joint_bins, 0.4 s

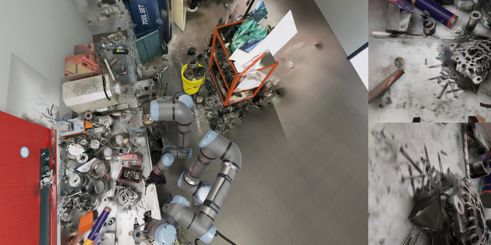R joints -11 -120 -120 14 56 -35, 406 215 968, 67 45 -59, 68 -5 73, 2. L joints -44 -53 -111 -87 70 42, 372 408 1272, 46 -2 -89, -1 -100 2, 44. Camera 125 226 2312, -6 -31 -95, -98 19 0

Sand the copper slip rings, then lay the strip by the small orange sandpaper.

126 103 137 145 130 126 0 128 128 128 127 128 129 126
